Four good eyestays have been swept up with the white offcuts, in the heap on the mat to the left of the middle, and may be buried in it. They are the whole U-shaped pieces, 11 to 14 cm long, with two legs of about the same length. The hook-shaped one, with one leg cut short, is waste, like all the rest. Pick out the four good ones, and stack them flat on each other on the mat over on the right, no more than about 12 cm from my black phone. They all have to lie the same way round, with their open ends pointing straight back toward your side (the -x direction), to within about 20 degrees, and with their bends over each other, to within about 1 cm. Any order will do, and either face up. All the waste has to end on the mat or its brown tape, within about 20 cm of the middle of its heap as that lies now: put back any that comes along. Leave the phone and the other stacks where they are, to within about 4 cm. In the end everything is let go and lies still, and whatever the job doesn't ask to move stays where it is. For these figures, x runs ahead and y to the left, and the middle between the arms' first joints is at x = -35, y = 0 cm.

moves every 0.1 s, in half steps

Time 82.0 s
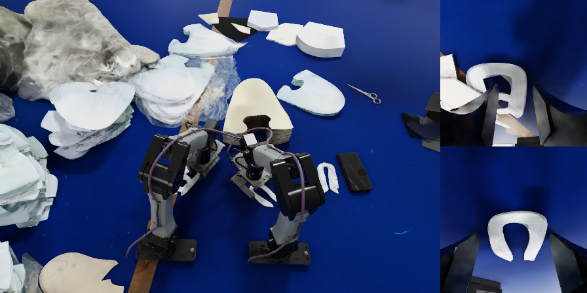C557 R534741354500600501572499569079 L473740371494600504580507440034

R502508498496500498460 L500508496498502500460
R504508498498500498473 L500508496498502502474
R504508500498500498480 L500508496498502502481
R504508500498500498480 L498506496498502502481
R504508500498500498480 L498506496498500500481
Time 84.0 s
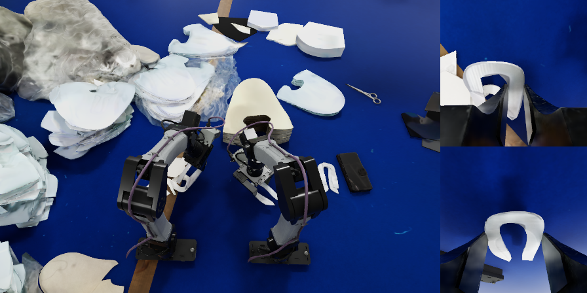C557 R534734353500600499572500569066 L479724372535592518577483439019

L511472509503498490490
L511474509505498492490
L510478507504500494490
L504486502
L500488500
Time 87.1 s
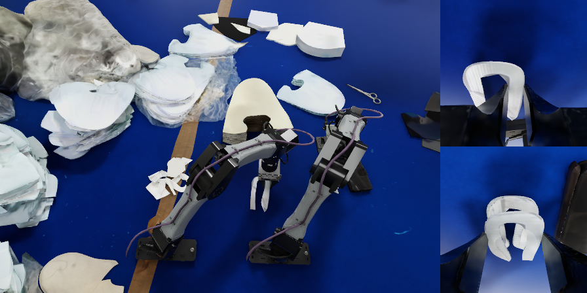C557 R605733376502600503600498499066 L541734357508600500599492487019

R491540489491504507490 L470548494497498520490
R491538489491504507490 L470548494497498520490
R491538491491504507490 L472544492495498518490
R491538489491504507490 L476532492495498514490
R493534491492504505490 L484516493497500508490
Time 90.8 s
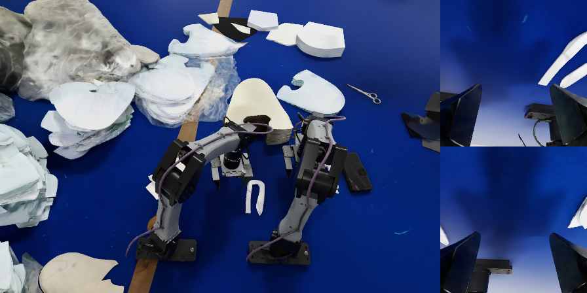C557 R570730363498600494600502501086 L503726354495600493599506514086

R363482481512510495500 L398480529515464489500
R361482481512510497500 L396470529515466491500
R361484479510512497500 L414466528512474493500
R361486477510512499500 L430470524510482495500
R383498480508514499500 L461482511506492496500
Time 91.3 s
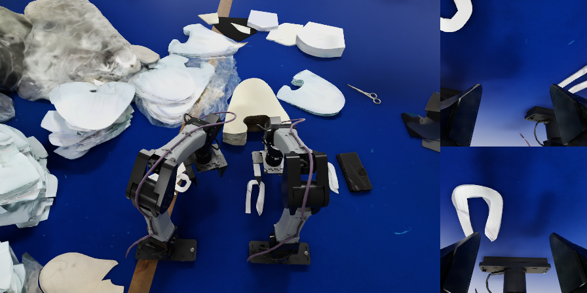C557 R542729357501600496600500503086 L484720358500600498593501537086

R405506484508514501500 L482494501
R446504496508516501500 L494498498
R472498504510512501500
R487492509510510501500
R490490507508504501500
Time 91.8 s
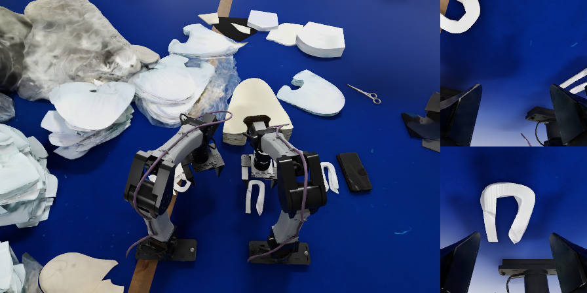C557 R534732355501600496600499497086 L483720358500600498593500538086

R491488507508502501500
R491488507508500501500
R494488506506500500500
R498492504
R500496502
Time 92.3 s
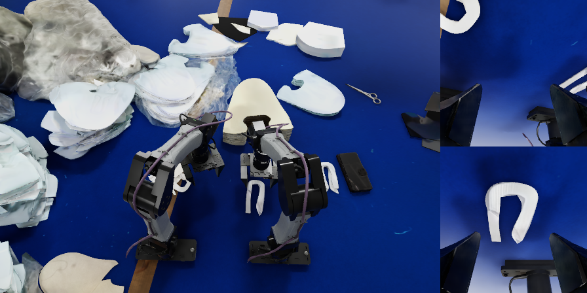C557 R533730355500600499600500496086 L483720358500600499593500537086

hold
hold
R494510502500508500500
R486522501502514500500
R488534501500514500500
R494542498498510500500
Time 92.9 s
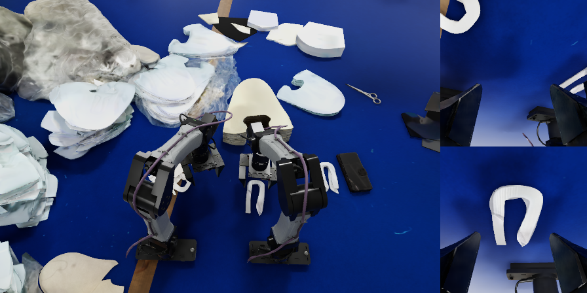C557 R531732356500600501600500491086 L483720358500600499593500537086

R498546500498506500500
R500552500
R500556498
R502558498
R502544498
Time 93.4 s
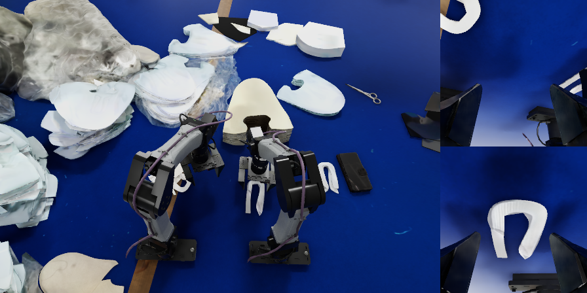C557 R531739356500600501599500490086 L483720358500600499593500537086

R502532498
R502522498
R502520494
R503520492494500498500
R503516490494500498500
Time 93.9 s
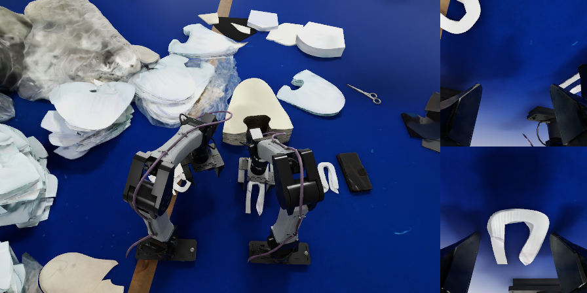C557 R531741356500600501599500490086 L483720358500600499593500537086

R502510494
R502506496
R502506496
R502506496496500500460
R502508496496500500460
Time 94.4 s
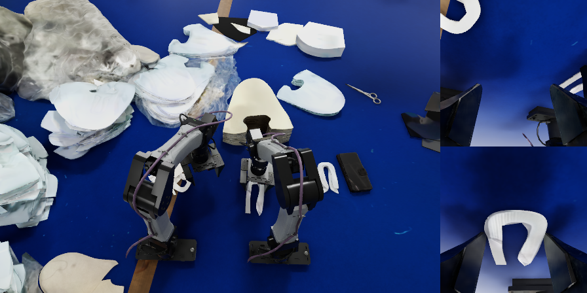C557 R531741356500600501599500490070 L483720358500600499593500537086

R500508496498500500474
R500508496498500500478
R500506496498500500479
R500506496498500500479
R500490496
R500474496
R500458496
R500440496
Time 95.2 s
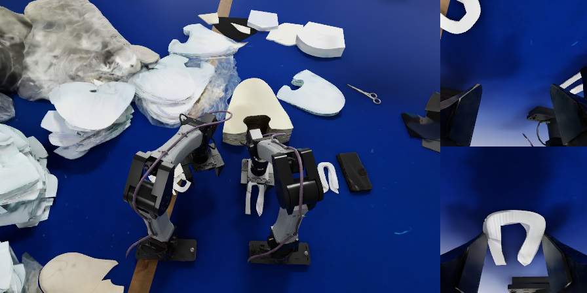C557 R531740355501600499599499490067 L483720358500600499593500537086

R500442502
R498448506
R500460502
R500466500
R498466504
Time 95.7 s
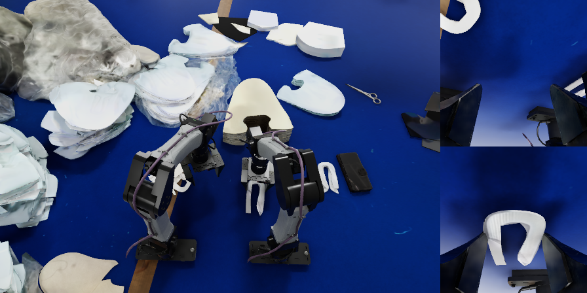C557 R531737355501600498599499490067 L483720358500600499593500537086

R498466506
R498472506
R500482504
R500494498
hold
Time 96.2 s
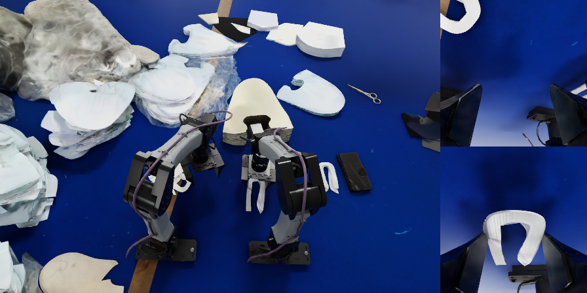C557 R531733355501600500599499490067 L483720358500600499593500537086

hold
hold
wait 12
R523478510
R549456515
R595458524500496500490
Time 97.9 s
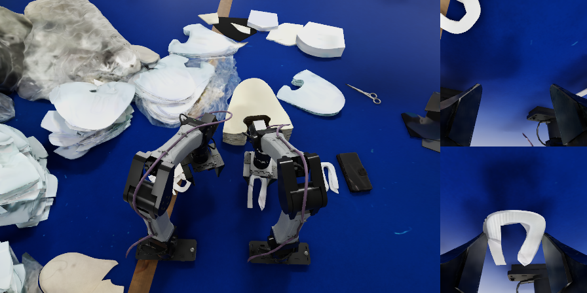C557 R534730359500600502599500488067 L483720358500600499593500537086

R631474521496494500490
R649490516492488499490
R649500514490482499490
R647510518488478501490
R645514515488478501490
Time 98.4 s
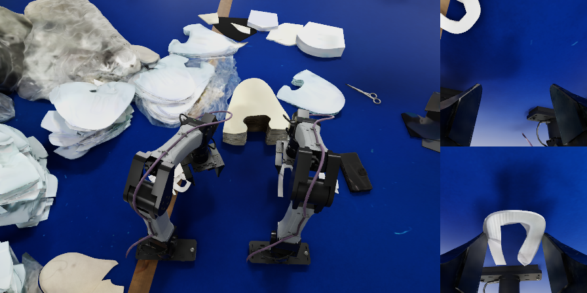C557 R564726367502600504599499485067 L483720358500600499593500537086

R645514517488478503490
R643512517490478503490
R643524517488480503490
R639536515488480505490
R614548507488482507490
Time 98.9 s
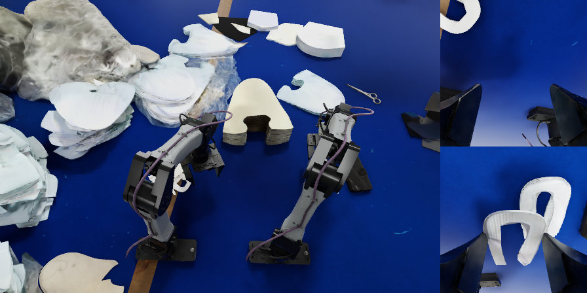C557 R596728376503600505599497488067 L483720358500600499593500537086

R588554500488482507490
R543554489488484507490
R515552485490488507490
R499542484490490507490
R499536486492492505490
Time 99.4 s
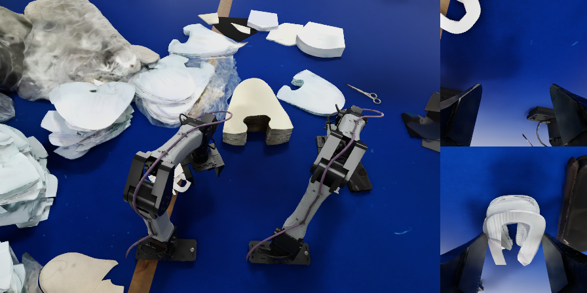C557 R604733376502600502600498493067 L483720358500600499593500537086

R499534486492494505490
R499532486492496505490
R499532486492496505490
R499532486492496505490
R499528488494496506490
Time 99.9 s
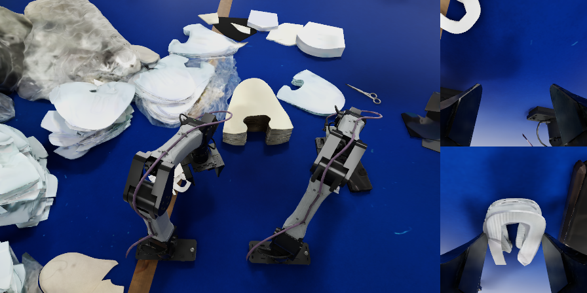C557 R604735376501600500600499495067 L483720358500600499593500537086

R499518490
R501508492
R498504496
hold
hold
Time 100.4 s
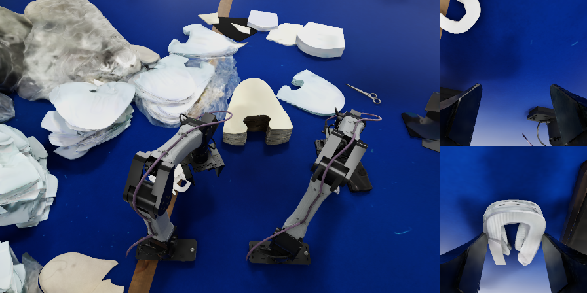C557 R604737375500600499600500496067 L483720358500600499593500537086

hold
hold
hold
R500500500500500500514
R500500500500500500513
R500500500500500500511
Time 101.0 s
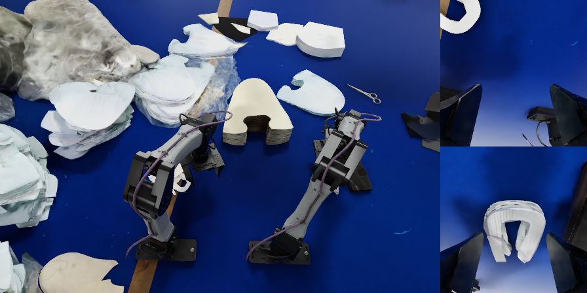C557 R604737375499600499600500496079 L483720358500600499593500537086

hold
R500470500
R500440500502500500500
R498416496510500499500
R499396492518500497500
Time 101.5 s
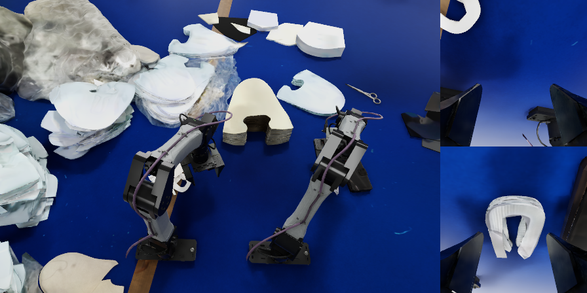C557 R604734375499600500600501496079 L483720358500600499593500537086

R497406484530500496508
R495424478538500496508
R493436478542498497506
R501436492548496495500
R505430508547496491500
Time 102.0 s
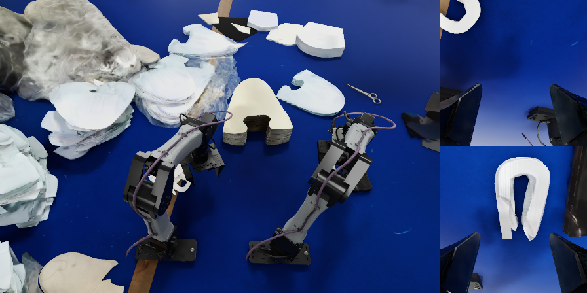C557 R601724367497599517600504495086 L483720358500600499593500537086

R507422514543496491500
R507436520533496490500
R505456518522496493500
R505470514514496495500
R505474510512498495500
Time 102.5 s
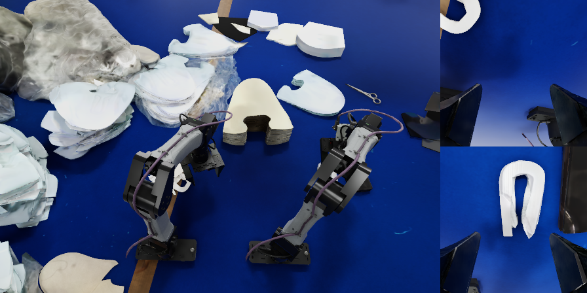C557 R601719368498596528600503496086 L483720358500600499593500537086

R505474510510498493500
R507474510510500493500
R505474508510500493500
R504478506508500495500
R502488504
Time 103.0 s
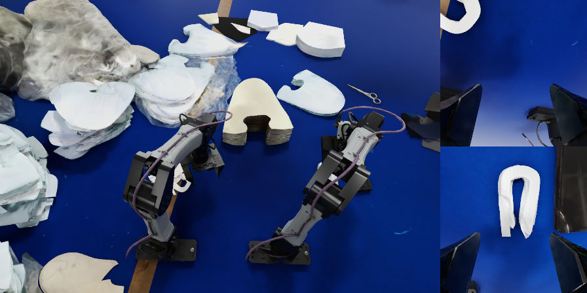C557 R602715369501594533600501497086 L483720358500600499593500537086

hold
R502504500
R500504498
R500504498
R500504500
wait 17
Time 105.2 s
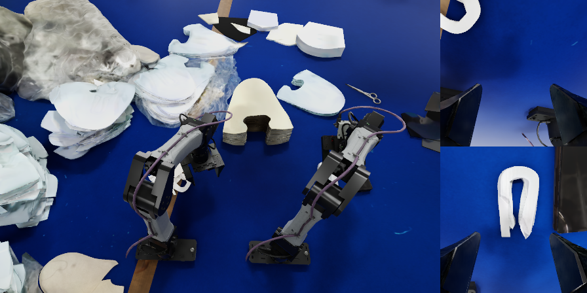C557 R602716369501594533600501497086 L483720358500600499593500537086

done
